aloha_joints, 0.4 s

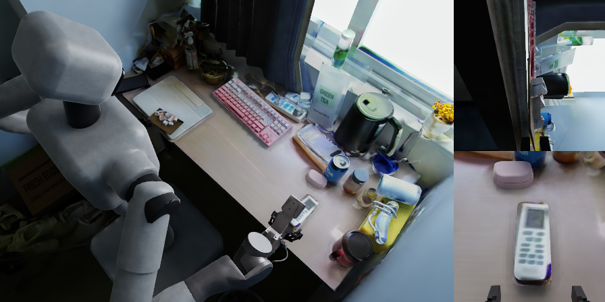R joints -58 31 46 -129 38 39 17, 296 -433 95, 72 4 -69, 6 -100 0, 70. L joints 57 38 7 -99 -104 5 -53, 219 239 20, 89 -46 0, 1 0 100, 9. Camera -50 -523 1039, 35 38 -86, 73 -68 0
[0.994, 0.669, 0.128, -1.720, -1.821, 0.085, -0.927, 0.13, -1.012, 0.533, 0.797, -2.253, 0.663, 0.680, 0.294, 0.99]

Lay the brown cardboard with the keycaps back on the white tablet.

[1.113, 0.692, 0.084, -1.733, -1.821, 0.072, -1.020, 0.40, -1.013, 0.532, 0.797, -2.254, 0.663, 0.681, 0.294, 1.00]
